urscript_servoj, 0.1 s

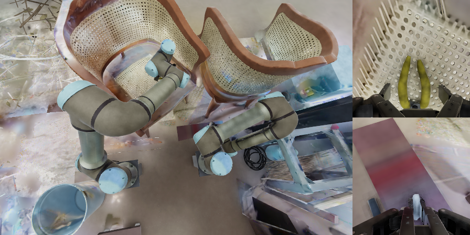R joints 19 -13 137 -195 -72 43, 271 -394 28, 20 39 -90, 89 -46 0, 14. L joints 50 -56 85 -117 -78 -100, 635 -9 425, 10 19 -98, -87 49 0, 84. Camera 79 7 1313, 25 -10 -96, -14 -99 7
servoj([0.3280, -0.2335, 2.3915, -3.4062, -1.2564, 0.7566]) # right
rq_move(215) # right
servoj([0.8778, -0.9831, 1.4908, -2.0500, -1.3629, -1.7442]) # left
rq_move(9) # left

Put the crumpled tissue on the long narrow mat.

servoj([0.3255, -0.2168, 2.3845, -3.4151, -1.2572, 0.7541]) # right
rq_move(141) # right
servoj([0.8806, -0.9786, 1.4947, -2.0568, -1.3631, -1.7517]) # left
rq_move(127) # left
